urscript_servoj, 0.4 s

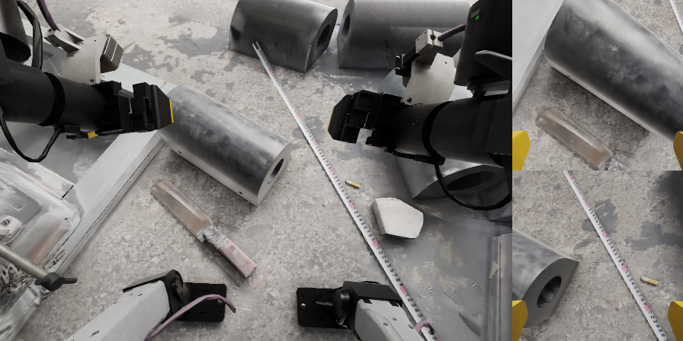R joints -3 63 72 -64 -8 8, 271 -164 267, 58 12 -80, -8 -98 -20, 94. L joints 19 74 83 -74 20 11, 280 213 268, 48 -19 -86, 1 -98 22, 94. Camera 57 4 559, 42 3 -91, 4 -100 -2
servoj([-0.0536, 1.0932, 1.2592, -1.1131, -0.1417, 0.1467]) # right
rq_move(0) # right
servoj([0.3291, 1.2911, 1.4475, -1.2969, 0.3432, 0.1906]) # left
rq_move(0) # left

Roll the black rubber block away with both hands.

servoj([0.1110, 0.9012, 0.9210, -0.7944, -0.1708, 0.5320]) # right
servoj([0.4407, 1.2453, 1.2397, -1.1408, 0.6537, 0.1752]) # left
